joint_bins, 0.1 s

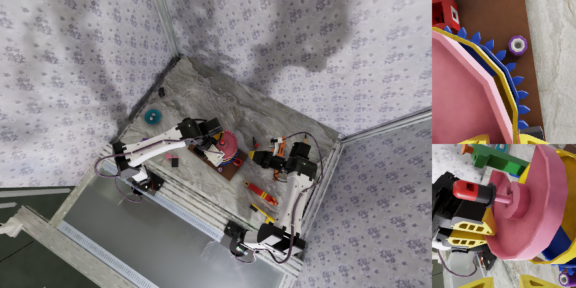R joints 5 109 101 -80 -67 -21, 347 -119 245, -7 92 -39, 40 -33 -85, 12. L joints -37 104 98 -74 23 69, 268 35 179, -9 -41 -91, -96 26 -3, 13. Camera 168 -44 942, 20 11 -97, 50 -87 0

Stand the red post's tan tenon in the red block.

125 119 118 136 132 143 131 130 128 134 121 128 131 33
